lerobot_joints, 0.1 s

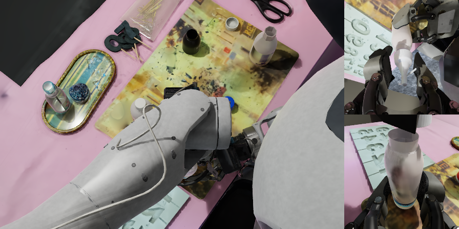R joints -110 -75 61 -91 -109 -15 -26, 231 46 50, 58 80 -12, 81 -57 9, 44. L joints -3 -66 19 -121 0 44 -66, 224 43 148, 0 -1 -100, -81 -59 0, 30. Camera 146 215 988, 18 -26 -95, -82 -57 0
{"right_j1.pos": -110.1, "right_j2.pos": -74.5, "right_j3.pos": 60.8, "right_j4.pos": -91.5, "right_j5.pos": -108.6, "right_j6.pos": -14.7, "right_j7.pos": -25.7, "right_grip.pos": 36, "left_j1.pos": -2.6, "left_j2.pos": -66.4, "left_j3.pos": 19.2, "left_j4.pos": -121.0, "left_j5.pos": 0.3, "left_j6.pos": 43.6, "left_j7.pos": -65.8, "left_grip.pos": 25}

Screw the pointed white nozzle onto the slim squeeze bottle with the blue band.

{"right_j1.pos": -110.1, "right_j2.pos": -74.5, "right_j3.pos": 60.8, "right_j4.pos": -91.5, "right_j5.pos": -108.6, "right_j6.pos": -14.7, "right_j7.pos": -25.7, "right_grip.pos": 0, "left_j1.pos": -1.6, "left_j2.pos": -66.5, "left_j3.pos": 20.2, "left_j4.pos": -120.2, "left_j5.pos": 1.0, "left_j6.pos": 43.0, "left_j7.pos": -64.9, "left_grip.pos": 0}
